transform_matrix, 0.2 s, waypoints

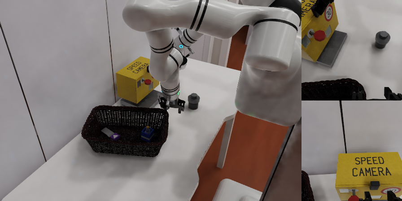R 431 -70 211, 67 -2 -74, -3 -100 0, 36. L 283 64 129, 16 -50 -85, -96 -28 -2, 46. Camera -50 783 731, 42 -70 -58, -86 -51 0
right matrix: 0.744 -0.030 0.668 0.431 -0.023 -1.000 -0.020 -0.070 0.668 0.000 -0.744 0.211; gripper: 0.036
left matrix: 0.233 -0.959 0.161 0.283 -0.821 -0.283 -0.496 0.064 0.521 -0.016 -0.853 0.129; gripper: 0.046

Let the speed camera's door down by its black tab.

right matrix: 0.743 -0.031 0.668 0.436 -0.024 -1.000 -0.020 -0.071 0.669 -0.001 -0.744 0.208
left matrix: 0.232 -0.959 0.162 0.283 -0.821 -0.282 -0.497 0.064 0.522 -0.018 -0.853 0.129; gripper: 0.044
